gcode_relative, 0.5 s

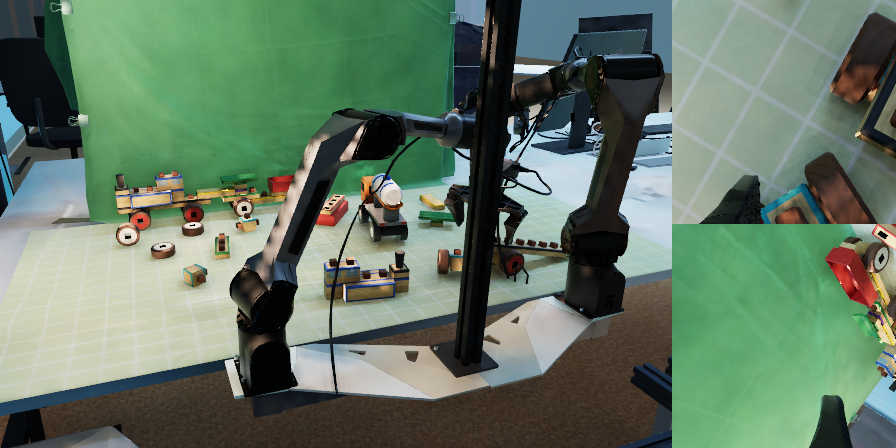R 378 -259 285, 73 55 -40, -66 45 -60, 51. L 159 -185 103, 26 -28 -92, -86 -50 -9, 99. Camera -689 424 499, 88 -31 -36, -33 -94 0

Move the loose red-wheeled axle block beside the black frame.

T1 G91 G1 X0.0 Y0.0 Z0.0 A0.0 B0.0 C0.0 S51.6
T2 G91 G1 X-0.3 Y41.8 Z-10.3 A-6.8 B-6.9 C18.1 S99.6
